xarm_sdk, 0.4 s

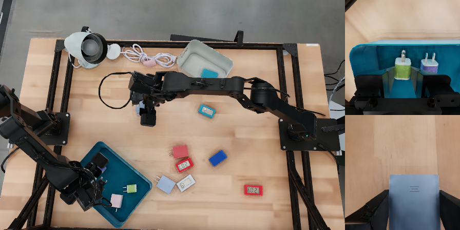R 80 120 61, 1 47 -88, 100 -1 0, 45. L -187 294 25, 0 0 -100, 79 -61 0, 26. Camera -229 -3 999, 28 1 -96, 2 -100 -1
right.set_servo_cartesian([79.8, 120.5, 60.9, 180.0, -28.1, 89.3])
right.set_gripper_position(475)
left.set_servo_cartesian([-187.2, 293.7, 25.3, 179.8, 0.1, 52.6])
left.set_gripper_position(280)

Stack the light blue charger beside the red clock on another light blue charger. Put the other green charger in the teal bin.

right.set_servo_cartesian([79.8, 120.3, 59.6, 180.0, -28.1, 89.3])
right.set_gripper_position(61)
left.set_servo_cartesian([-187.6, 293.5, 22.5, 179.8, 0.1, 52.5])
left.set_gripper_position(0)
